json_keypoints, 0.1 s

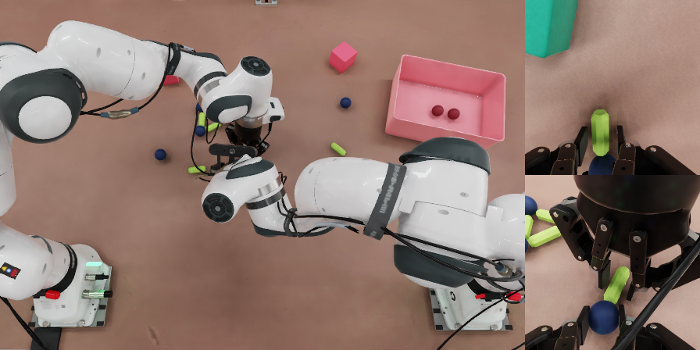R 315 89 25, 61 -6 -79, -9 -100 1, 35. L 355 69 16, -17 10 -98, -51 -86 0, 35. Camera -107 9 1032, 36 1 -93, 1 -100 0
{"right": {"points": [241.2, 96.6, 118.9, 317.3, 116.5, 24.3, 312.6, 62.0, 24.8]}, "left": {"points": [375.5, 57.1, 133.7, 341.1, 45.8, 16.0, 369.0, 93.0, 16.1]}}

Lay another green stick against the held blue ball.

{"right": {"points": [241.3, 98.0, 116.1, 315.8, 101.2, 21.5, 314.1, 81.3, 21.6]}, "left": {"points": [377.3, 55.3, 134.9, 342.8, 44.0, 17.3, 370.6, 91.0, 17.3]}}
